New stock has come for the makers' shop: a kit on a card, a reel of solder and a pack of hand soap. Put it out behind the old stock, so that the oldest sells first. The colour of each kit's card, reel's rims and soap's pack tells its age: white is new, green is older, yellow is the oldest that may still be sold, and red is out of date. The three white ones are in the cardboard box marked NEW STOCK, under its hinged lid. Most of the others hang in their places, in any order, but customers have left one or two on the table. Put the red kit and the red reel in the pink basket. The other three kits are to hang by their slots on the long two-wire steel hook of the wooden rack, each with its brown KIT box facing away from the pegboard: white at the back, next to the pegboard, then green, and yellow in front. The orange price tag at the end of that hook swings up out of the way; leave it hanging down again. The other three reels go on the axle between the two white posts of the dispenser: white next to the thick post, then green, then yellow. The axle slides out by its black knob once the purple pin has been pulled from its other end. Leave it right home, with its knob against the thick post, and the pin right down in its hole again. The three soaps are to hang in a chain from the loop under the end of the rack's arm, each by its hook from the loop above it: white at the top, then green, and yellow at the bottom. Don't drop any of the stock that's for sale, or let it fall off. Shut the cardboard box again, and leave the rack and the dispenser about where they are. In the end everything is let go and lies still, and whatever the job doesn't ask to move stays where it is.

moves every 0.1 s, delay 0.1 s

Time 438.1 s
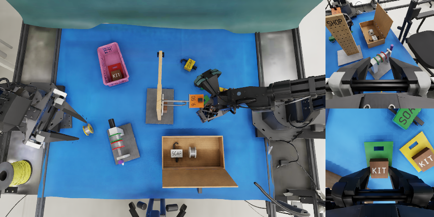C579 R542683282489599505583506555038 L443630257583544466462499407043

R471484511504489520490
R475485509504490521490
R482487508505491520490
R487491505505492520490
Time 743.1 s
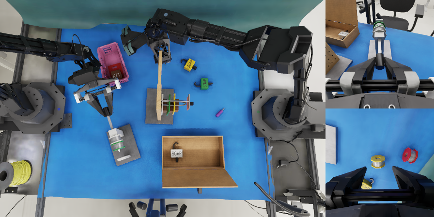C579 R495674335497600502474497596060 L451664273531535411406500467018

R510510501498503497500
R509508502499502497500
R508507502499502497500
R508506503499502498500
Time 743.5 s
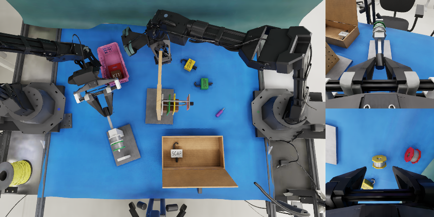C579 R496675334498600501475498597060 L451664273531535411406500467018

R508506502
R508507502
R508506503
R508506503
R508506503
R507505503
R507505503
R507505503
R507505502
R507505503
R507504502
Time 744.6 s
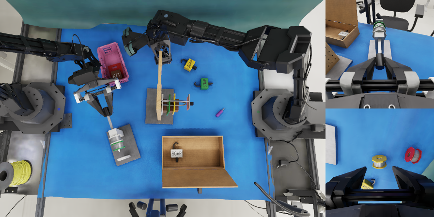C579 R496675335498600501475498597060 L451664273531535411406500467018

R505503501
R503503500
hold
hold
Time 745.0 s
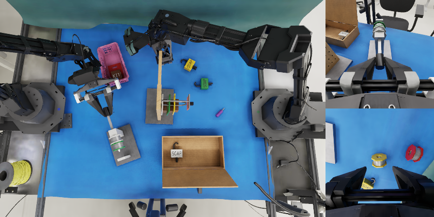C579 R497676335499600501476499597060 L451664273531535411406500467018

hold
R502508499500499500500
R504515499499498501500
R503518500
R501518500
R500513500
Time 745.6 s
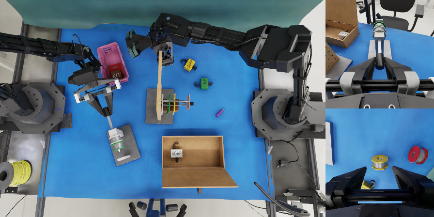C579 R498681335498600500475500597060 L451664273531535411406500467018

R500511499
R500510499
R500510499
R499510499
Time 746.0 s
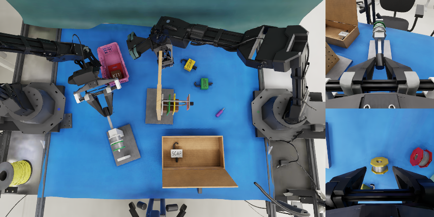C579 R498684335498600500475500597060 L451664273531535411406500467018

R499511499
R499510498
R500509499
R500505498
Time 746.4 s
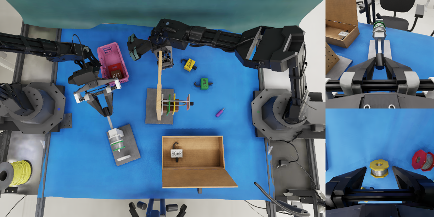C579 R498687335498600500475500597060 L451664273531535411406500467018

R500504498
R500502499
R499502499
R500502499
hold
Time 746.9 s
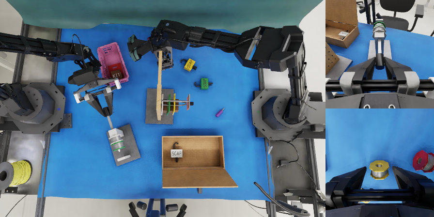C579 R498688335498600500475500597060 L451664273531535411406500467018

hold
hold
hold
hold
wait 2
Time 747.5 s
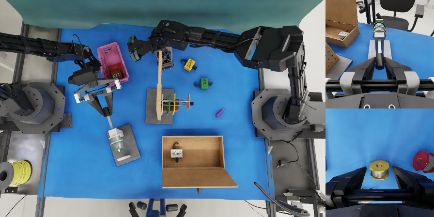C579 R498688335498600500475500597060 L451664273531535411406500467018

R499500500500499501492
R500500500500499501492
R500500500500500500484
R501500500500500500484
R500500499500500500484
